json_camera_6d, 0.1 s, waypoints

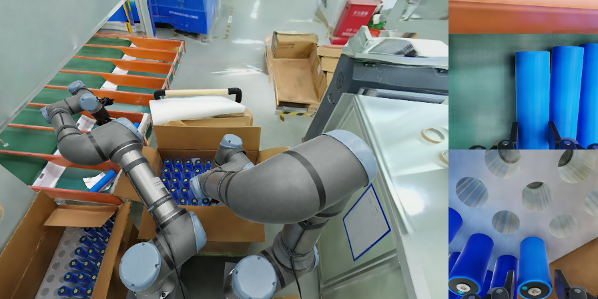R -74 218 988, -33 80 50, 74 55 -38, 45. L -622 -105 1326, 28 63 73, 95 -7 -31, 33. Camera 1063, 3 -62 -79
{"right": {"position": [-0.074, 0.218, 0.988], "rotation": [0.584, -0.244, 0.774, 0.740, 0.552, -0.385], "gripper": 0.045}, "left": {"position": [-0.622, -0.105, 1.326], "rotation": [0.143, -0.776, 0.614, 0.950, -0.067, -0.306], "gripper": 0.033}}

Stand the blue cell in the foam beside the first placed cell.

{"right": {"position": [-0.073, 0.170, 0.931], "rotation": [0.584, -0.245, 0.774, 0.740, 0.552, -0.384], "gripper": 0.044}, "left": {"position": [-0.613, -0.150, 1.287], "rotation": [0.143, -0.776, 0.614, 0.990, 0.098, -0.106], "gripper": 0.000}}
